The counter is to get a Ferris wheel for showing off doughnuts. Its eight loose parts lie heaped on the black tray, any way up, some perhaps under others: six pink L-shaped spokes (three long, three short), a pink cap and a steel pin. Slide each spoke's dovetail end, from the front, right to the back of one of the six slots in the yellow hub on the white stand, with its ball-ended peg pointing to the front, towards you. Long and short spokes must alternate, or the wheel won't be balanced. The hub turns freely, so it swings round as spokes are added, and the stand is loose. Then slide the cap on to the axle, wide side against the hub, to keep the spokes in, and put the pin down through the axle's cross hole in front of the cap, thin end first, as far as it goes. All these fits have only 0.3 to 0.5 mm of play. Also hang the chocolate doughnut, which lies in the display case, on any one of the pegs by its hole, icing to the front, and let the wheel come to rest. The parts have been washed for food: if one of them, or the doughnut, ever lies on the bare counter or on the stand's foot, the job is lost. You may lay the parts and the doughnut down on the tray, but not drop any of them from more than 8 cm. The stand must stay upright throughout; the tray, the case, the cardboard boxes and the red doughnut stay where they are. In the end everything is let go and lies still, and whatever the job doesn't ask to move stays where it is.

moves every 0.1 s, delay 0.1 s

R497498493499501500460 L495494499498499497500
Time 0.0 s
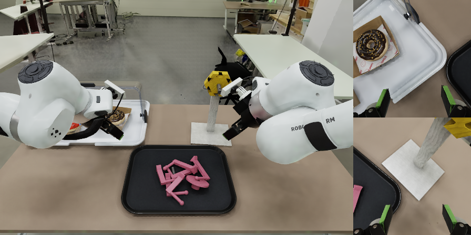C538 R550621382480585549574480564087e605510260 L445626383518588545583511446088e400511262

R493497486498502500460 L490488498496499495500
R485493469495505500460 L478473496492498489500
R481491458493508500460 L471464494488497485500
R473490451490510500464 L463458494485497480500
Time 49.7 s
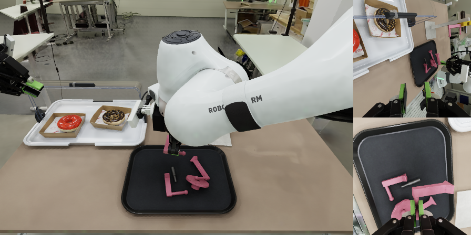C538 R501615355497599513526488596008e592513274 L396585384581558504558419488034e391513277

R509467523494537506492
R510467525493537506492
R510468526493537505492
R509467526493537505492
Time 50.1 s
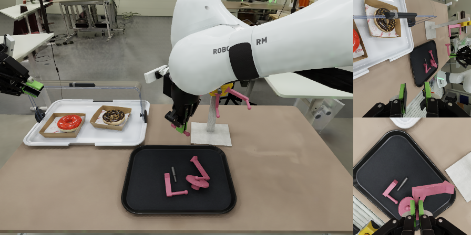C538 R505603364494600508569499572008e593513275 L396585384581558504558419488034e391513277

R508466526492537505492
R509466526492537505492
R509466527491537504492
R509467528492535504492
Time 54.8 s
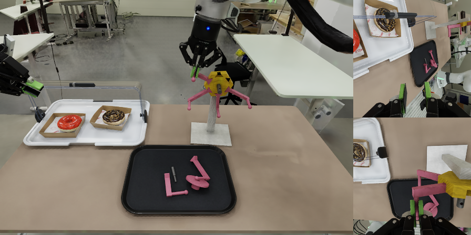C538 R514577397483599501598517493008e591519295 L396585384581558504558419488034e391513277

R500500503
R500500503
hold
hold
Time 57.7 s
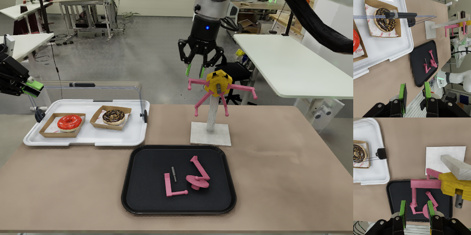C538 R515576397484599502598516493039e591519295 L396585384581558504558419488034e391513277

R504477487502491496500
R502481472506481492493
R500490462508474488493
R498499453510470486495
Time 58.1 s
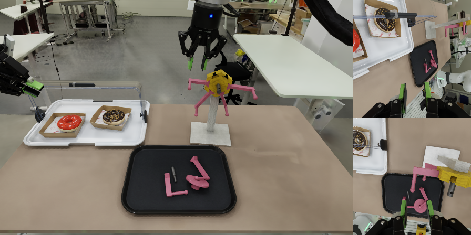C538 R515568390491599504599508515034e591517290 L396585384581558504558419488034e391513277

R498500453510467485500
R498506458509466486500
R496510461509466485500
R493520467508465486500
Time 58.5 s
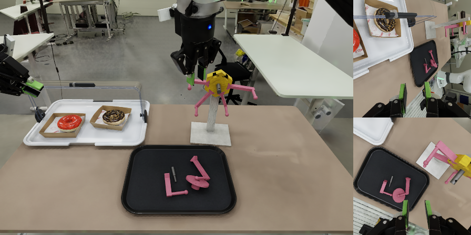C538 R514569370507598517579484560032e594512274 L396585384581558504558419488034e391513277

R491526470507465485500
R490531474505466485500
R489531476505466485500
R488530476505466486500
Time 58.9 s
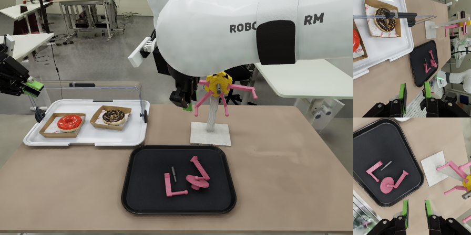C538 R509580357515594531533465588032e596511264 L396585384581558504558419488034e391513277

R489529475505465486500
R489529475504465485500
R489529476504466485500
R488529477503466485500
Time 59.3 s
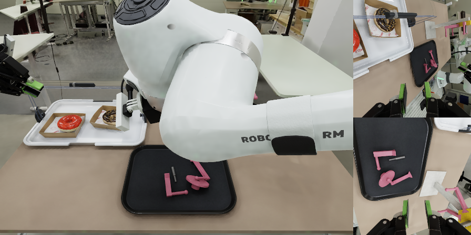C538 R504595345515587546470460586032e598511259 L396585384581558504558419488034e391513277

R488529477503465485500
R488528477503465485500
R489528477503466484500
R491530481503466484500
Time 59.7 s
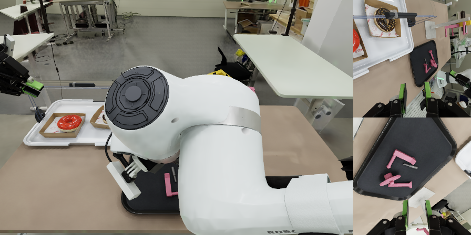C538 R499606336509583554427468561032e598511257 L396585384581558504558419488034e391513277

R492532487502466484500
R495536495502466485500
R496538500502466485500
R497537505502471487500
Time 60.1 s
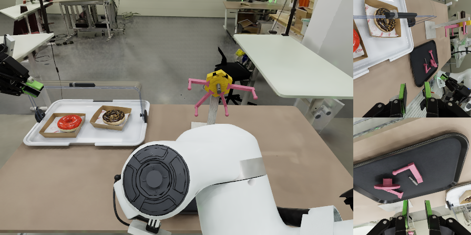C538 R497620330500580559402489515032e597511259 L396585384581558504558419488034e391513277

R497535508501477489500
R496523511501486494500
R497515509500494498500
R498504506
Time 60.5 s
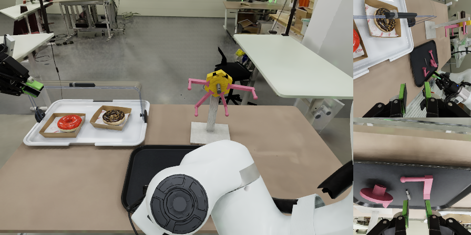C538 R497632333493580559401502487032e592512265 L396585384581558504558419488034e391513277

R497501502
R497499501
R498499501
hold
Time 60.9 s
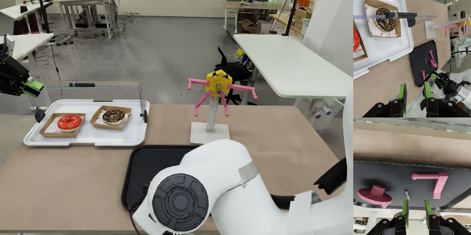C538 R497633334493580559401502486032e592512266 L396585384581558504558419488034e391513277

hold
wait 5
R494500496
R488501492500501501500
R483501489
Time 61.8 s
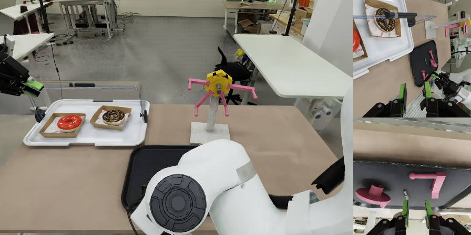C538 R494633332493580559401501486032e591512267 L396585384581558504558419488034e391513277

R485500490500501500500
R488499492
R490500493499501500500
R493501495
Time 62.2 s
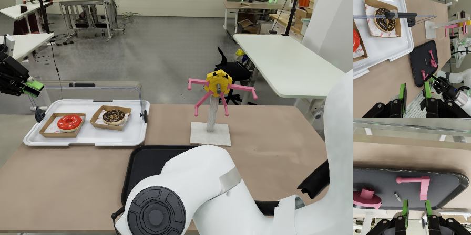C538 R489633329493580559401501487032e588513270 L396585384581558504558419488034e391513277

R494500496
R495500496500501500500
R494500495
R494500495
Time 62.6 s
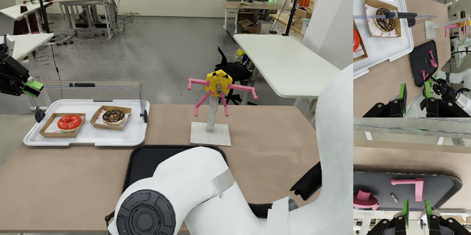C538 R486633327493580559401501488032e586514271 L396585384581558504558419488034e391513277

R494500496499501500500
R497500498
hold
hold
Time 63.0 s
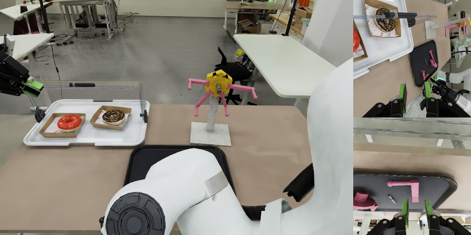C538 R485633326494581559401501489032e585514272 L396585384581558504558419488034e391513277

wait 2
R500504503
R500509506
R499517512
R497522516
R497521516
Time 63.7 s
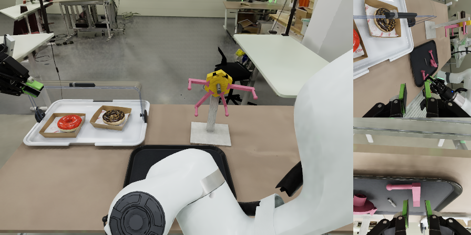C538 R485639330495581558401501489032e582516276 L396585384581558504558419488034e391513277

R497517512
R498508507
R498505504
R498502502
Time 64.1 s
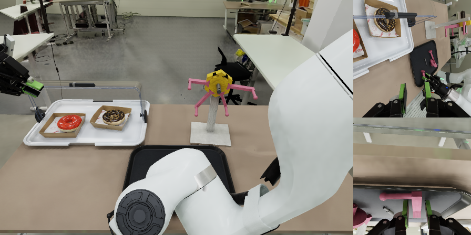C538 R484644334495581559401501489032e579518281 L396585384581558504558419488034e391513277

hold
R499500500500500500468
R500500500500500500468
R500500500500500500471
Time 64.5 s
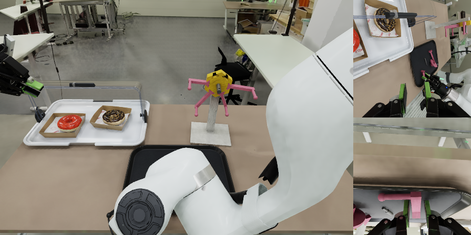C538 R484644334494581559401501489025e579518282 L396585384581558504558419488034e391513277

R500500500500500500480
R500500500500500500485
R500500500500500500485
R500500500500500500485
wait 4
R500496500
R500492500
R500478500
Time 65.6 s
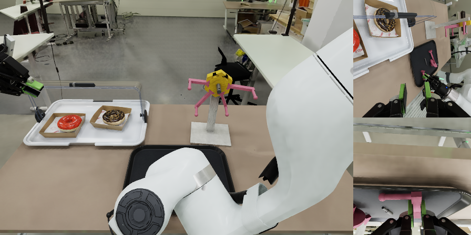C538 R484643334494581559401501489015e580517281 L396585384581558504558419488034e391513277

R501468499
R502468498
R503476498
R502490500
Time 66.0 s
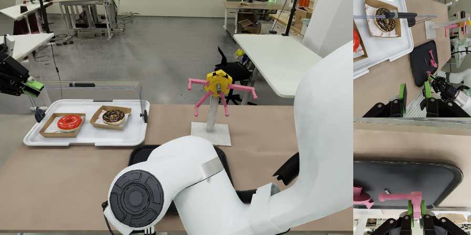C538 R484631334494581559401500489015e584515275 L396585384581558504558419488034e391513277

R501496501
hold
hold
hold
R501493500498505499490
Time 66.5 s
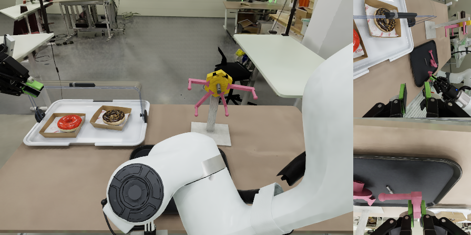C538 R484630334494581559401501489015e585514273 L396585384581558504558419488034e391513277

R501486499495510498490
R500469498489520495490
R501459497484527493490
R507456501479531493490
